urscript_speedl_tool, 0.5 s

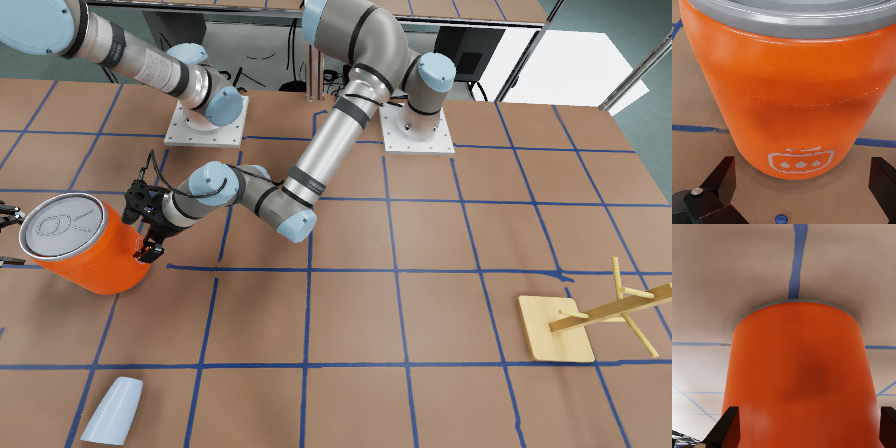R -645 686 314, 74 67 7, -8 -1 100, 88. L -416 686 334, -74 67 -7, -10 0 100, 88. Camera 817, 5 87 50, 100 -6 0

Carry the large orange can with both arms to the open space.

speedl(in_tool([-0.005, -0.001, 0.022, 0.00, 0.00, 0.00]), a=5) # right
rq_move(0) # right
speedl(in_tool([0.007, -0.001, 0.024, 0.00, 0.00, 0.00]), a=5) # left
rq_move(0) # left
